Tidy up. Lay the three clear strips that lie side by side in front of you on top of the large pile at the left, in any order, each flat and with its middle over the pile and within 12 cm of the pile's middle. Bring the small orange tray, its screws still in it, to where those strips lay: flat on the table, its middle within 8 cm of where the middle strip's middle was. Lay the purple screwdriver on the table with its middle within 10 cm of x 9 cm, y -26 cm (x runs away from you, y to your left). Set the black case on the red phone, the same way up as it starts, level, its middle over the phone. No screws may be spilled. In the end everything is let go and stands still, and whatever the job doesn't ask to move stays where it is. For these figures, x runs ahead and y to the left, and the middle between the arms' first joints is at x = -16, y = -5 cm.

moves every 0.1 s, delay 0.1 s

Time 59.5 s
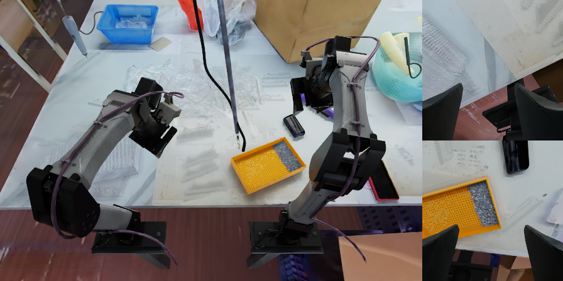C557 R578657382497592538599497515078 L455670350511595528578509438062

R503513512500496501500 L521514492499514504500
R503514512499496501500 L522515492498513504500
R504514512499496501500 L522514491497513504500
R504513513500496501500 L523513491497513504500
R505512513500496501500 L523511491498513503500
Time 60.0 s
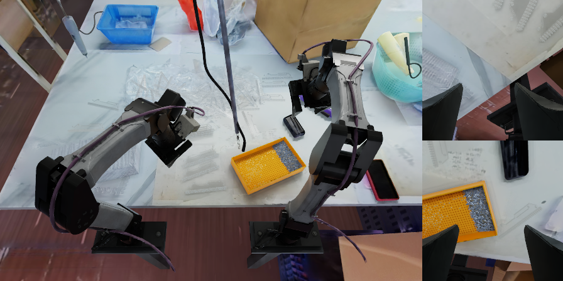C557 R580663386496593536598497518078 L465675346511597521564509424062

R504512513500495501500 L524510491498513503500
R504513514500495501500 L525508490498513503500
R504512516501495500500 L526507491498513504500
R505511516502495500500 L528504491498513503500
R505511517502495500500 L530500493499512502500
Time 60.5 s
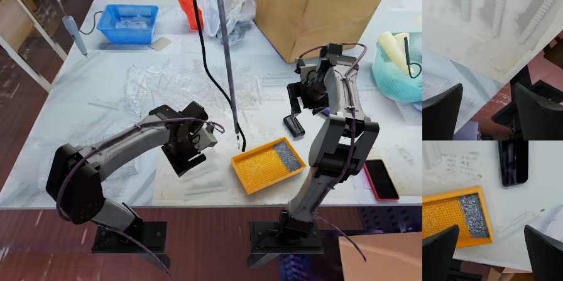C557 R581670390495594533597498522078 L474681340508599513548508413062

R506512517501495501500 L533496493499512501500
R506514517500495501500 L535495492499513501500
R507514520501495500500 L537497491498514502500
R507512523503494500500 L538498490498515502500
R507516524503494500500 L539506491497517502500
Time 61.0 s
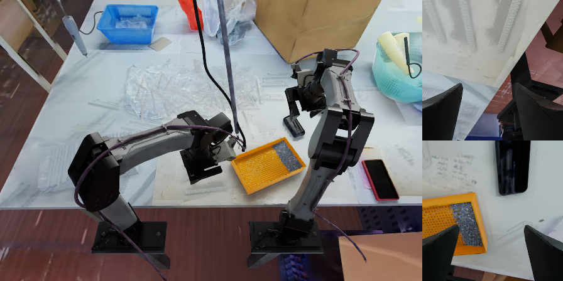C557 R583679393493596527596500527078 L487682335504600507529505405062

R506518523503494500500 L536512493497519502500
R505513519503495500500 L527510497497515501500
R504511516503496500500 L521512501499510499500
R503510515504497500500 L519511504500506496500
R502512513504497501500 L517513503500504496500
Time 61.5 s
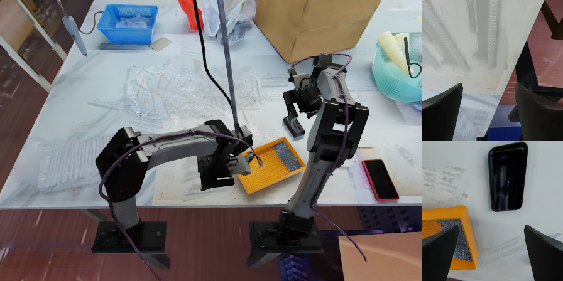C557 R584686398493596528595498530078 L495688333500600503514503401062

R501514509502498501500 L512513501499503498500
R500515505 L508513499498503499500
R500515504 L506512498498503500500
R500513504 L505511497498503500500
R500512504 L506511497498503500500
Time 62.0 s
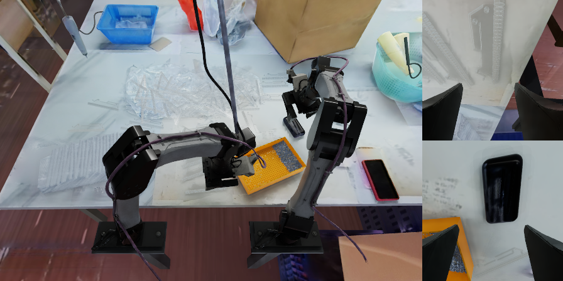C557 R585690401493595529595498531078 L498693335501600504512504401062

R500511504 L505511497498502500500
R500512503 L505512497
R500509503 L504509496
R500507502 L503506496
R500505502 L503503496
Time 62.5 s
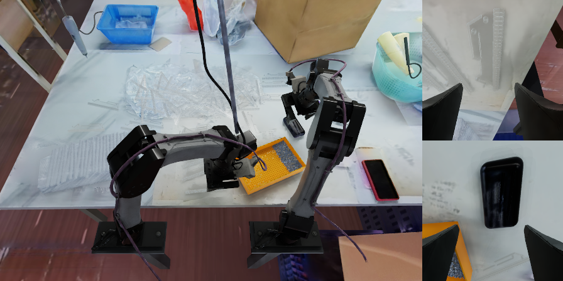C557 R585693401493595529595498531078 L498696335501600504511503401062

R500504503 L503503497
R500504503 L503503497
R500504503 L503503497
R500504503 L503503497
R500504503 L503503497
R500503502 L503502497
L502502497
L501501498
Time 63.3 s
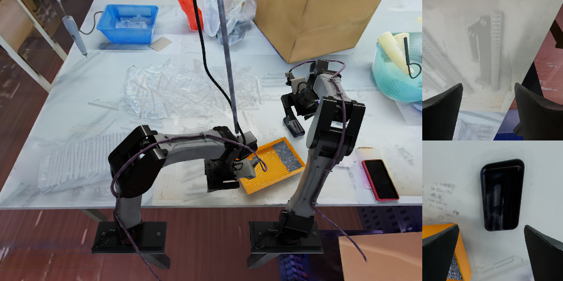C557 R585694401492595529595498532078 L499696334501600503511503401062

hold
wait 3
R501507502 L502506500
R503514504 L502513501
R503519503 L501517501
R502522501 L499517500
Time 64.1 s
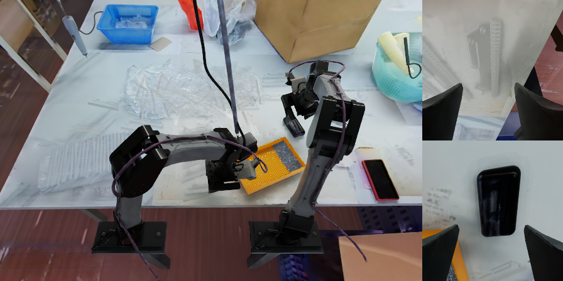C557 R586697403492595531595498532078 L500700335502600503510503401062

R502519501 L499515500
R502516501 L499513501
R502513501 L499511501
R501511500 L499510501
R500510500 L499509501
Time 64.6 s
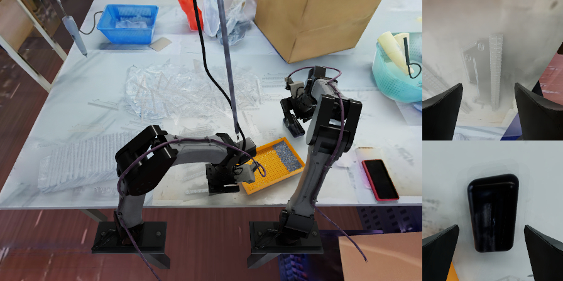C557 R587704405492595530595498532078 L500705335502600503510502401062

R500510500 L499508501
R501510500 L499508501
R501510500 L499507501
R500507499 L499505501
R500504498 L499505501
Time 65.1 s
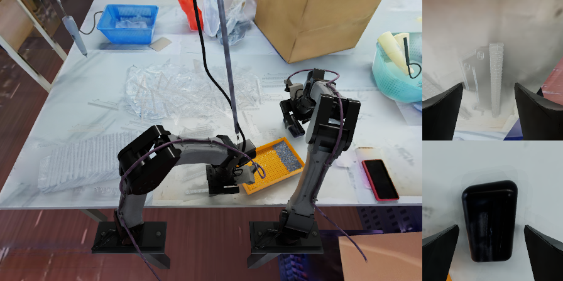C557 R587707406492595530595498532078 L500707335502600502509502400062

R499501498 L499505501
L499505501
L499505501
L499505501
L499505501
L499505501
L499505501
L499505501
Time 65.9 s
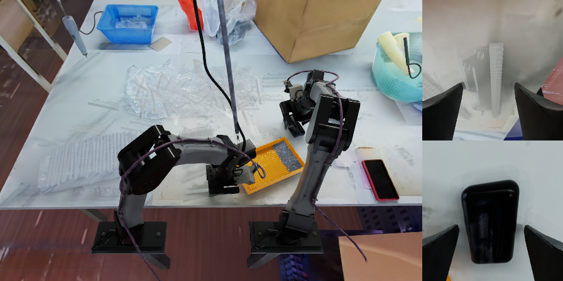C557 R587708405491595529595499532078 L500707335502600502509502400062

L499505501
R500499500500499500460 L499502501500500500460
R500499500500499500460 L499499501500500500460
R500499501500499500460 L498499501500500501460
R500498501500500500460 L498499501500500501461
R500484501500500500460 L498484501500498501461
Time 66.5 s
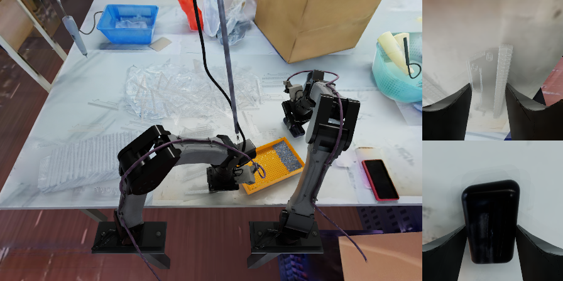C557 R587708405491595529595499533056 L500707335503600502509502400039

R500470501500500500460 L497470501500496501461
R506452499501501500490 L491456506501488499490
R513437502505503499490 L489446514504480494490
R522443499508504498490 L480448517506476493490
R528452495510504497490 L475456519506476492490
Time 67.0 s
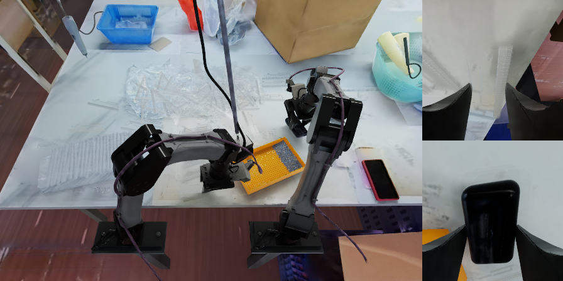C557 R589700400490597523595503530056 L492696334497600499521500402039

R524463493509503497490 L478469515505481494490
R521473486506502498490 L471475511503482497490
R519481481503501499490 L464477507502482499490
R514484486 L471481506502485499490
R515483486503500499490 L473480507503486498490
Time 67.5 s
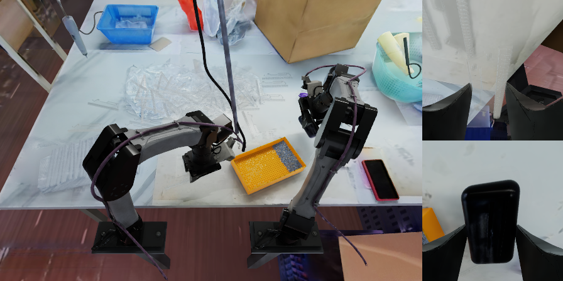C557 R599695395492596527597501525056 L481687338499600501542501409039

R516482484504501499490 L469480507502485498490
R518481482504501498490 L462479508502483499490
R520481481504501498490 L463478508503483498490
R519481484504501498490 L465480507503484499490
R518482485504500498490 L466483506503485499490
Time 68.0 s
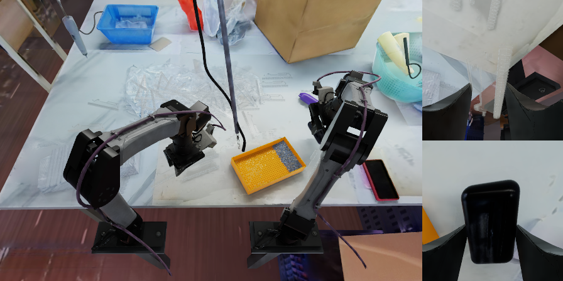C557 R607694387492596527598502522056 L468681341500600501559501419039

R516483485504500498490 L467485506502485499490
R515483485504500498490 L467486505502486499490
R515482486504500498490 L467486505502487499490
R515482486504501498490 L468487505503488499490
R515483486504501498490 L469488504503489500490
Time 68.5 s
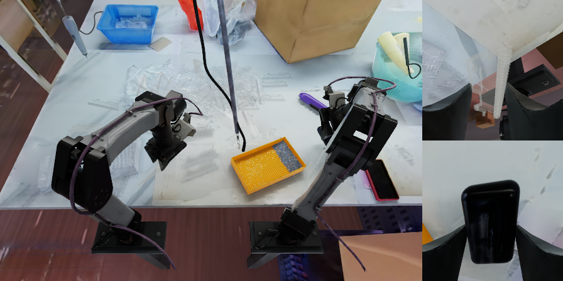C557 R614694381493596528598501519056 L456678343500600501574501433039

R514483486503500498490 L470488504503490500490
R514483486503500498490 L469489503502490500490
R513484486503500498490 L469489504503490500490
R513483486503500498490 L470489505503490500490
R513483486503500498490 L470489505503490500490
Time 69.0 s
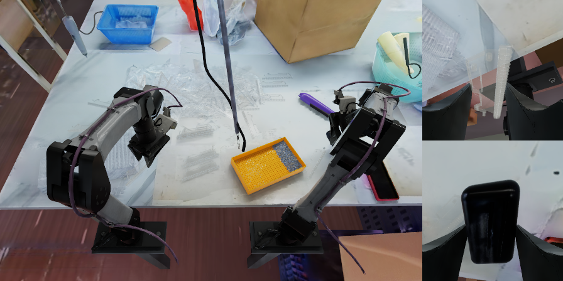C557 R621694375494596528599501517056 L444677345499600500583501445039

R513483486503500498490 L470488505504490500490
R513483487504501498490 L470488507504490500490
R513483486503501498490 L470488508504490500490
R513484486503500498490 L469488509505489501490
R514484486503500498490 L469490510504489501490
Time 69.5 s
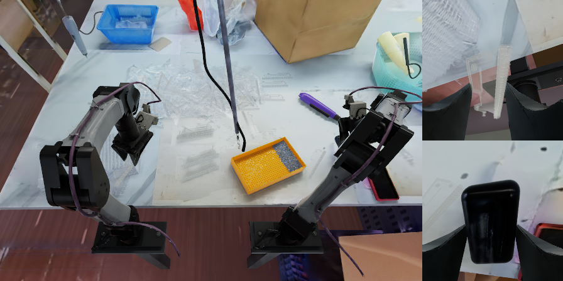C557 R627694369495596528599501514056 L433676346500600501591501458039

R515483487503500498490 L468491509503489501490
R515483486503501498490 L466492509502489501490
R517483487504500497490 L465492509503489501490
R519483488504500497490 L464491510503488501490
R520483487503500497490 L463491510503488501490
